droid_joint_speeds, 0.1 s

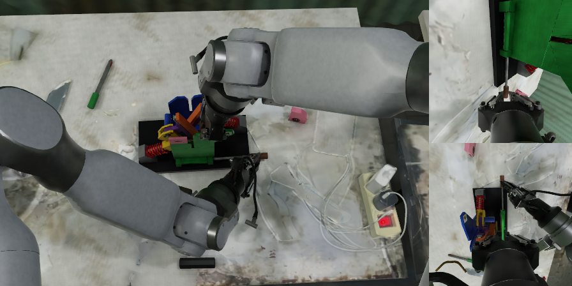R joints 61 72 -109 97 -98 27 31, 453 3 151, 1 26 -97, -100 0 -1, 5. L joints 153 81 -72 -108 115 -24 48, 445 -122 29, 63 -49 -61, 70 2 71, 13. Camera 119 -7 996, 35 -2 -94, -5 -100 0

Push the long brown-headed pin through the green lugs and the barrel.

[0.00, 0.00, 0.00, 0.00, 0.00, 0.00, 0.00, 1.00, 0.11, -0.17, -0.11, -0.03, 0.24, -0.15, -0.09, 1.00]
